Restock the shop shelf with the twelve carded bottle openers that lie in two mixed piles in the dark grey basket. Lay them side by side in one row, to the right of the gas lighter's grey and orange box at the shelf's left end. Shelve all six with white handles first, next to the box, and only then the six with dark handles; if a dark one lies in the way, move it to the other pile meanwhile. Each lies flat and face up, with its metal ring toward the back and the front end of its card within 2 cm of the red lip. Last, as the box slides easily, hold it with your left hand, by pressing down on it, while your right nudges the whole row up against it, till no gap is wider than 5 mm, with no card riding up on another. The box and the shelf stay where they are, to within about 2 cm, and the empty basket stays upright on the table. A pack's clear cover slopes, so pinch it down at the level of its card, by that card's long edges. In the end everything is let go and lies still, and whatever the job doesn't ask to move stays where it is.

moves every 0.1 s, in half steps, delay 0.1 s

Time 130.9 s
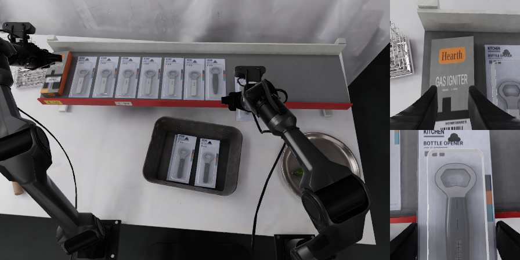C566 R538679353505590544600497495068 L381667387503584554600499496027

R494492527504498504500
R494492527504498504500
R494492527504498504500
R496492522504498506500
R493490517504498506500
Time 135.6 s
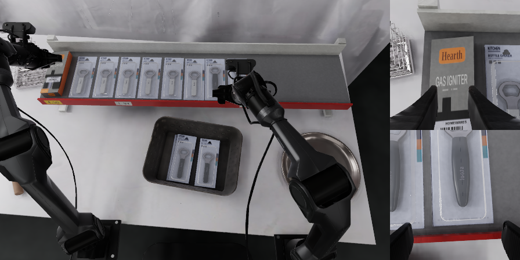C566 R531678356504590544600498495080 L381667387503584554600498496027

R470490448504502502500
R469492440
R466494428502504502500
R472492448
R472496448502502502505
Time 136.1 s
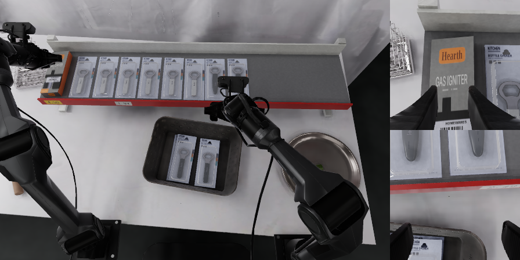C566 R525677342504590544600498494080 L381667387503584554600498496027

R471500438500504502505
R468502426
R473500444
R475506444
R475512438500504498500
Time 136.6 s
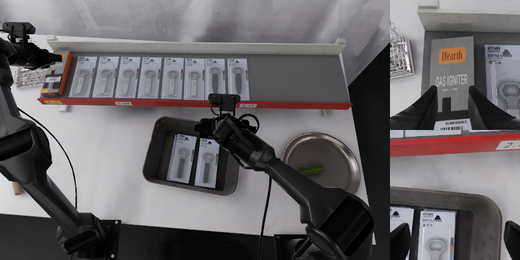C566 R518678330504589545600499493084 L381667387503584554600498496027

R472520426500506498500
R478514446
R480520447
R480530445500504500500
R477536440
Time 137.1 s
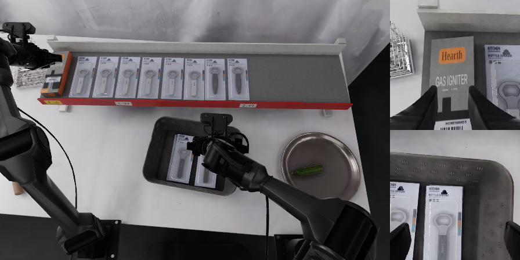C566 R514682318505589545600498491084 L381667387503584554600498496027

R478528454502504502500
R481526463
R484526471
R484526475502502500500
R486524479
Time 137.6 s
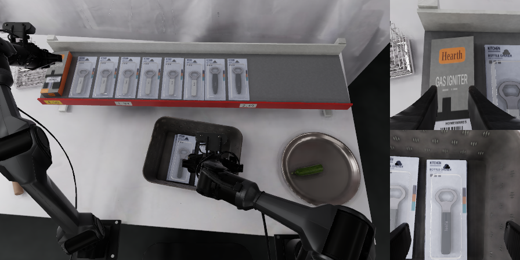C566 R510689308506589545599498489084 L381667387503584554600498496027

R489522483
R491522487
R491520489
R491518489498500500500
R491518489
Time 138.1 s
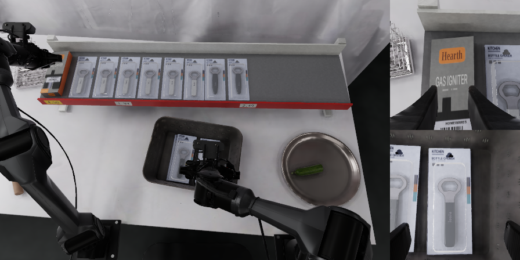C566 R509692305506589546599499489084 L381667387503584554600498496027

R493518489
R493514491
R496510494
R496506498
R498506498
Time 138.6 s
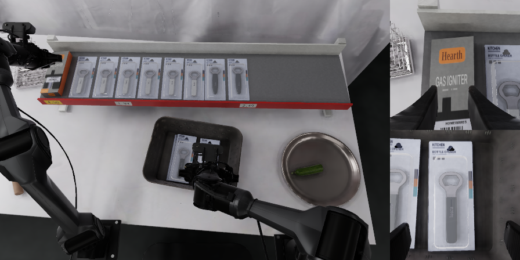C566 R508694303506589545599499488084 L381667387503584554600498496027

R498506498
R498506498
R498504500
hold
hold
hold
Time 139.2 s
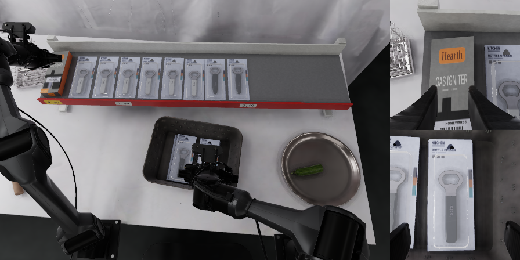C566 R508695303507589545599498488084 L381667387503584554600498496027

hold
R499522514502502500494
R500544528502504500494
R499560536
R503566538
R505572532
R504578526
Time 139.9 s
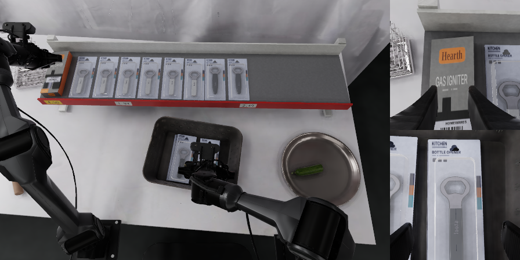C566 R507705308507589545599498488079 L381667387503584554600498496027

R505562516
R505542508
R504518504
R506508504
R506502502
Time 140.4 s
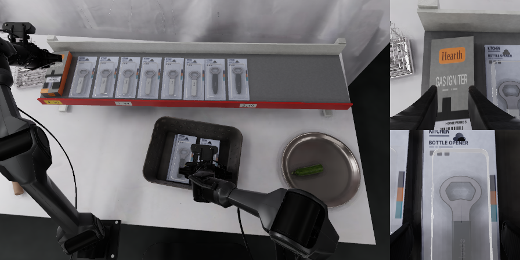C566 R506715311506589546599499488079 L381667387503584554600498496027

R508502501
R508502501
R508502501
R506502502500502500494
R504500502500502500494
R502500500500500500488
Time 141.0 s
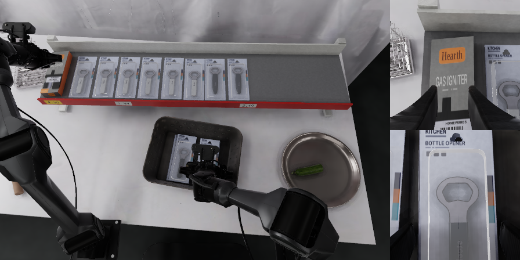C566 R507715311507589546599499487075 L381667387503584554600498496027

R500500500500500500488
R500500500500500500488
R500498500500500500488
R500498500500500500494
R500500500500500500494
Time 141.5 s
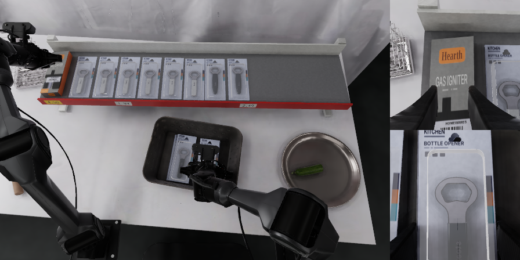C566 R507715311507589545599499487067 L381667387503584554600498496027

R500472500500500500494
R500444500500500500504
R498404500
R494374500502498500500
R496358500504498502500
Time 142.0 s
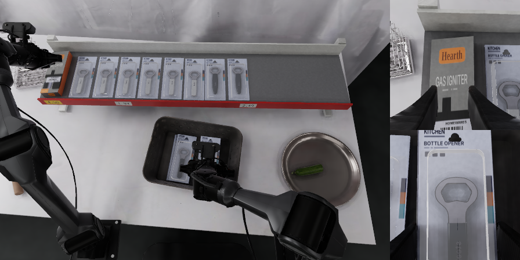C566 R508706311507589546599498488067 L381667387503584554600498496027

R498356500504496500500
R513360509
R528366518502496500500
R555386536500496500500
R572404550500496500500
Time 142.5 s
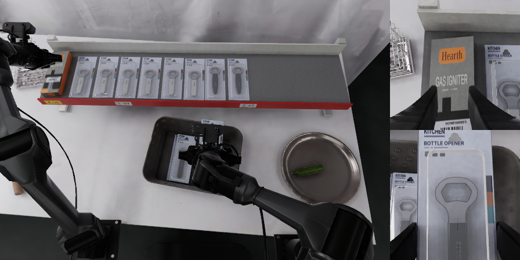C566 R509681313506587548599499489067 L381667387503584554600498496027

R577436556498494500500
R570460553498494502500
R566476551498494502500
R535482535502494504500
R533486536502494506500
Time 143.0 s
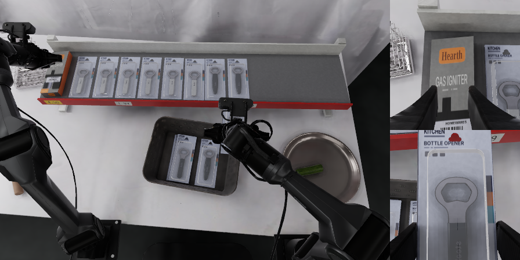C566 R527670325508589546599496490067 L381667387503584554600498496027

R541490541500494506500
R556492550500494506500
R537492535500494504500
R533496539502494504500
R538500547500494504500
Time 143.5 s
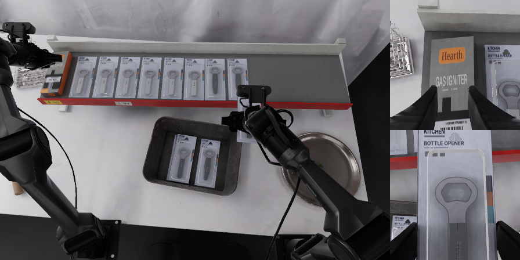C566 R537670332506589544600497492067 L381667387503584554600498496027

R549502560500492504500
R532496546502494504500
R526498552504494504500
R527502562504494506500
R532506570504494506500
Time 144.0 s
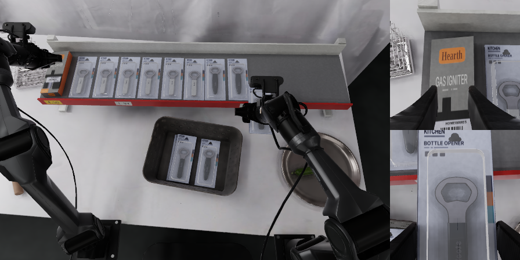C566 R547673341505591542600497494067 L381667387503584554600498496027

R522502554506494504500
R510502549506496504500
R500502546506496504500
R498502546506498504500
R497502542506498504500
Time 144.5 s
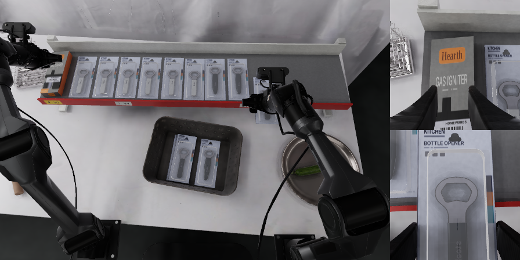C566 R553677350504591541600498496067 L381667387503584554600498496027

R497498536506498506500
R497496532506498506500
R496494530508498503500
R494492529508498503500
R494492529508498503500
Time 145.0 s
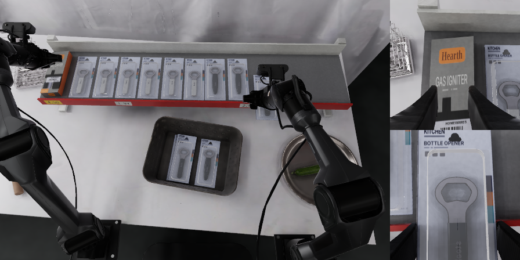C566 R554680354503591541600498496067 L381667387503584554600498496027

R496492528506498504500
R496488524506498504500
R493486519506498504500
R491484515506498504500
R491484515506498504500
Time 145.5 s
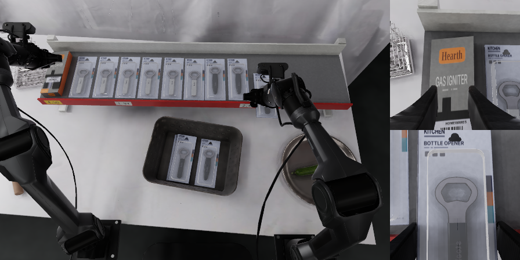C566 R554681356503591542600498496067 L381667387503584554600498496027

R491484513506498504500
R491484513506498504500
R493488511506498504500
R495492508
R498494504
hold
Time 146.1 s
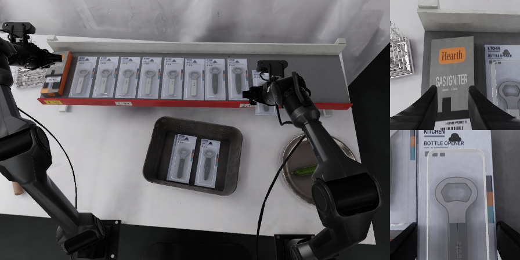C566 R553680358501590544600500497067 L381667387503584554600498496027

hold
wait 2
R500496530
R503494560
R503498562
R504514552
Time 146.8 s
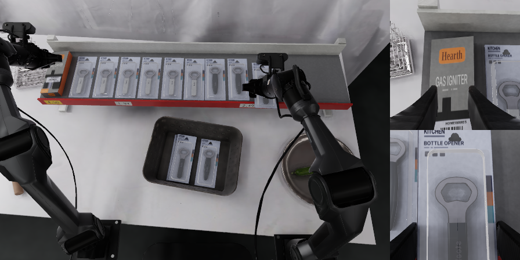C566 R553678365501588547600501497067 L381667387503584554600498496027

R503524544494500498500
R503532534
R504536526
R503534514
R503530508
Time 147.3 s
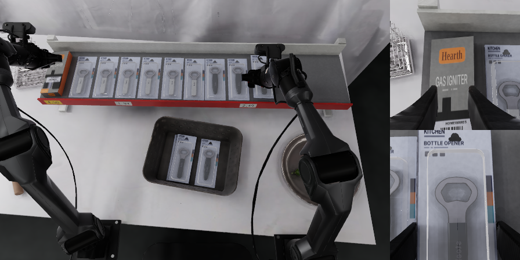C566 R553682374501589546600500498067 L381667387503584554600498496027

R500522504
R500516502
R500512500
R500510498
R500512496498500500514
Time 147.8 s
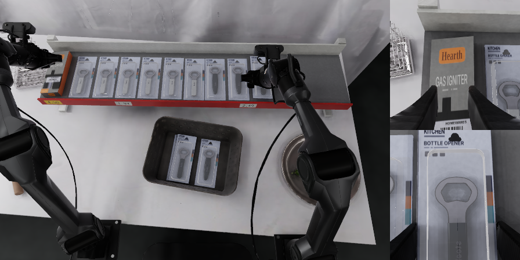C566 R554684375501589546600500498067 L381667387503584554600498496027

R500512496498502500508
R502512496
R502510494
R502508496
R500506498
